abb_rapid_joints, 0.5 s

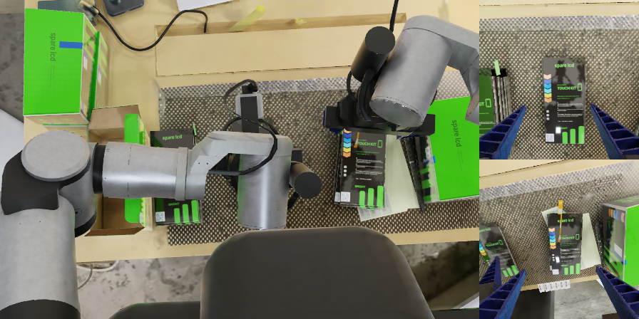R joints -62 -62 58 -111 -78 87 -20, 319 -201 148, 0 0 -100, -14 -99 0, 99. L joints -65 22 -78 -103 40 90 -8, 307 -9 63, 32 3 -95, 2 -100 -3, 94. Camera 133 20 1135, 15 -1 -99, -6 -100 0
T_ROB_R: MoveAbsJ [-62.1,-61.6,58.1,-111.0,-77.7,87.1,-20.3], vmax, fine, tool0;
T_ROB_R: g_MoveTo 98.8;
T_ROB_L: MoveAbsJ [-65.1,22.2,-78.3,-102.5,39.7,89.7,-7.6], vmax, fine, tool0;
T_ROB_L: g_MoveTo 93.6;

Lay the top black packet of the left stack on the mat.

T_ROB_R: g_MoveTo 99.9;
T_ROB_L: MoveAbsJ [-67.3,26.8,-74.7,-110.3,42.8,93.2,-7.9], vmax, fine, tool0;
T_ROB_L: g_MoveTo 100.3;
